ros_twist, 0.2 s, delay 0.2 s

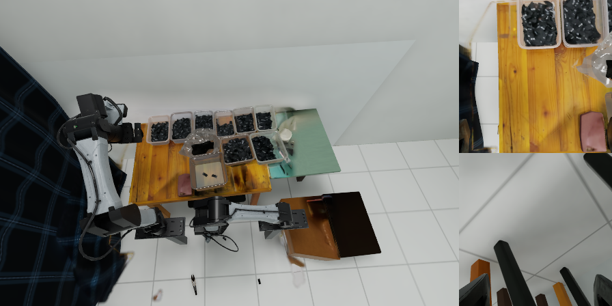R 77 37 210, 43 0 -90, 61 74 29, 74. L 275 316 799, 51 3 -86, 2 -100 -3, 98. Camera -178 -47 1428, 49 -1 -87, -6 -100 -2

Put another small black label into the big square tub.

right_twist: {linear: {x: -0.044, y: -0.008, z: -0.077}, angular: {x: 0.30, y: 0.19, z: -0.98}}
right_gripper: {position: 0.048}
left_twist: {linear: {x: 0.000, y: 0.000, z: 0.000}, angular: {x: 0.00, y: 0.00, z: 0.00}}
left_gripper: {position: 0.098}
